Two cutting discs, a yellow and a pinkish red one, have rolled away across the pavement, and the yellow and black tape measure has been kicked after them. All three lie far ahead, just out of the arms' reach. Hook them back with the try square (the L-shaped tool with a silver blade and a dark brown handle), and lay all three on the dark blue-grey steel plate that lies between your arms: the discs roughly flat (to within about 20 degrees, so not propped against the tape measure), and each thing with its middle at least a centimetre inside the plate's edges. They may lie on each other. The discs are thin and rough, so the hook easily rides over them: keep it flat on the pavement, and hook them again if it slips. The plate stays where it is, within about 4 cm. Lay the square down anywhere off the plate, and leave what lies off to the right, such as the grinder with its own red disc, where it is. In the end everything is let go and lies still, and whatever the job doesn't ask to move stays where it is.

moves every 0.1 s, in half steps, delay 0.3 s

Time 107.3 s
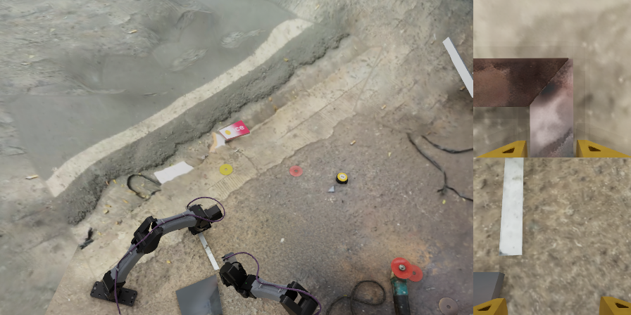C554 R489974448470569566592501540045 L452994506482591536591502541021

R477500512512496501500 L509458507508500497490
R477498512512498501500 L509464507506500498490
R475496512512498501500 L504474504
R477500512510498501500 L500482502
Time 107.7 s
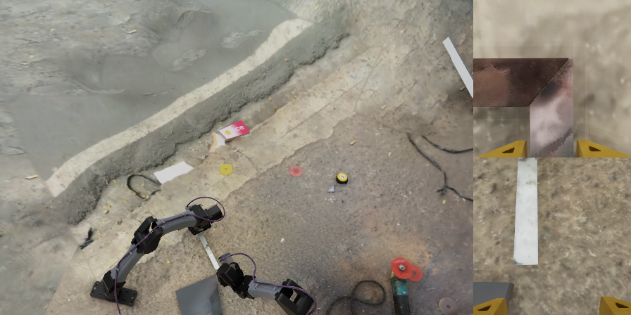C554 R485976449468567567591500542045 L452993506481591537591502542021

R479496512510498501500 L500490500
R483490513510498503500 L500492500
R487486511510500503500 L502492502
R489486511508500501500 L502492502
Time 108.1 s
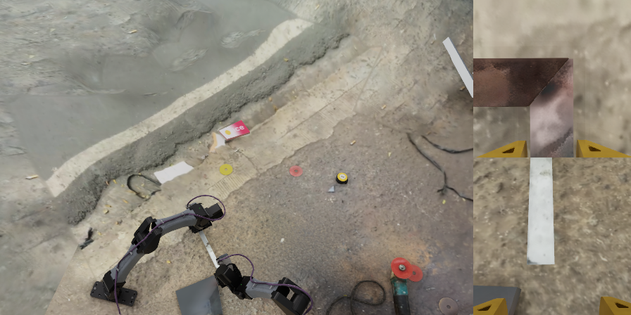C554 R483978449467567567590500544045 L453990507481590538591501542021

R491488509508500501500 L502492502
R491488509508500499500 L502494502
R493488507506500502500 L502492502
R494490506 L502494502
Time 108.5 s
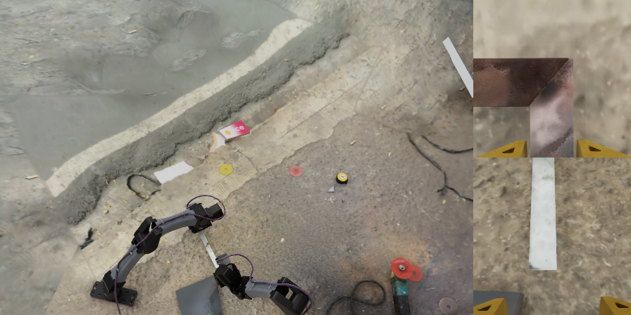C554 R482978449466566568590500544045 L452990507481590538591502542021

R494490506 L502494502
R496492504 L502494502
R496494504 L502494502
R496496502 L502494502
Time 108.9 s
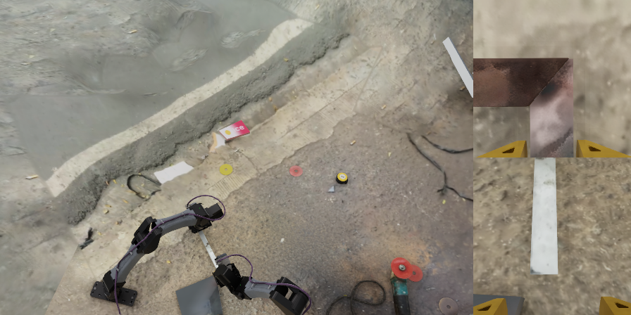C554 R481978450466564569589499545045 L452990507481590538591502542021

L502494502
L502494502
L502494502
L502494502
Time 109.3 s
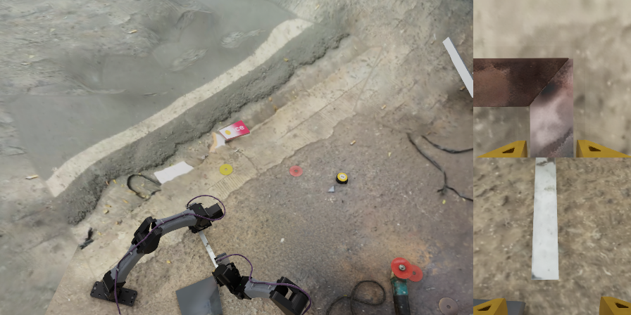C554 R481977450466563570589499545045 L452990507481590538591502542021

R495510508 L502494502
R487520517 L502494502
R477540534
R467552545
R477536536
R482522529
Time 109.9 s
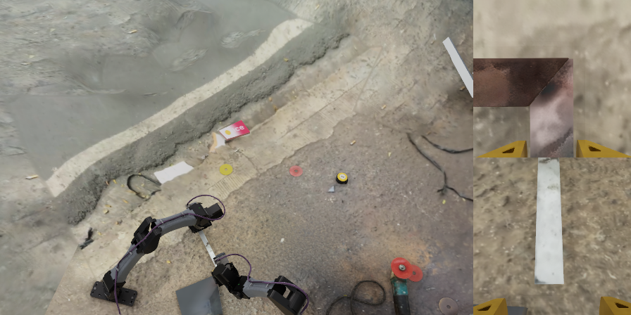C554 R479979451466564569589498545045 L452989507481590539591501542021

R484510523502498506500
R484510521500498506500
R491516517
R499512508
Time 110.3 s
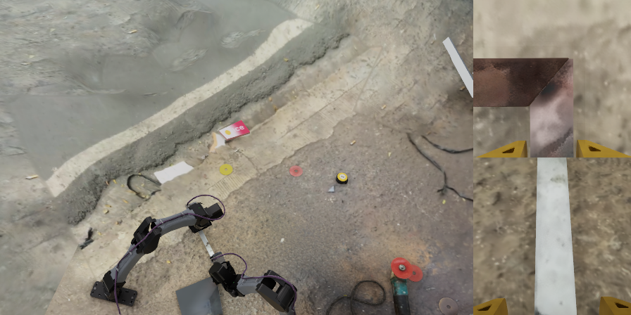C554 R476986456468564570590497544045 L452989507481590539591501542021

R498506506
R498504502
R498504502
R498506502
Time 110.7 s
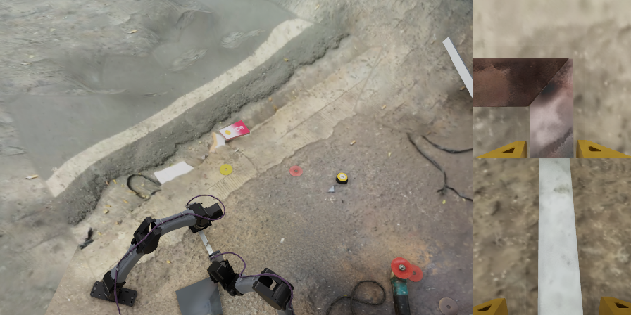C554 R475988458468563571590497543045 L453989507481590539591501542021

R500506500
R500506500
hold
R498502498498498500460
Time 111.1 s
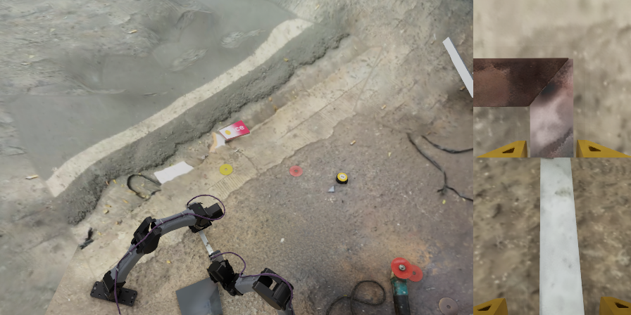C554 R475988459468563571590497544045 L453989507482590539591501542021

R500502498500498500460
R500502498500498500476
R500502498500500500480
R500502498500500500480
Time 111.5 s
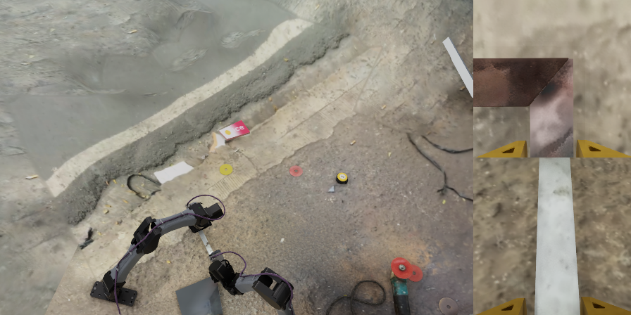C554 R475988459467563570590498544023 L452989507481590539591501541021

R500502498500500500480
L502502500500498498523
L502502500500498498523
L502502500500498498520
R502494502 L500504498
R502490502 L498504496
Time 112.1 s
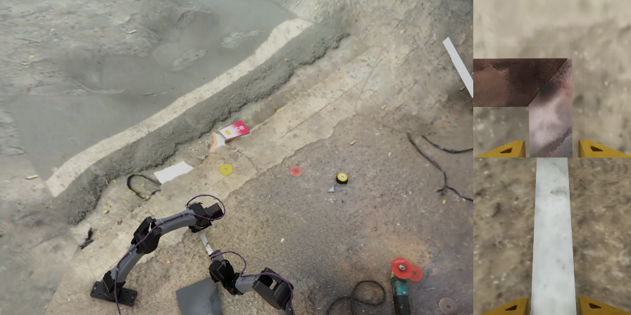C554 R474989459466564569589498545021 L453989507482590539591501542032

R502490502 L498504496
R502490502 L494486494
R502490502 L491468493
R502490504 L476448478
R502490504 L461432463
R502490504 L457444461496502504500
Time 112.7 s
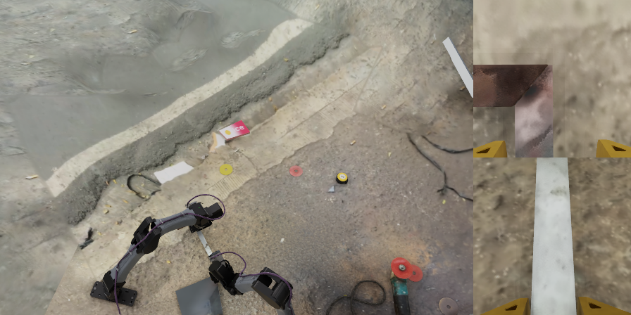C554 R474990458466565568589499546021 L453988508483590540591499542042

R507490515 L444460450495512510500
R510490529504504502490 L437480441495522514500
R511490531 L443496444495524516500
R516486553506504504490 L452486450501536512540
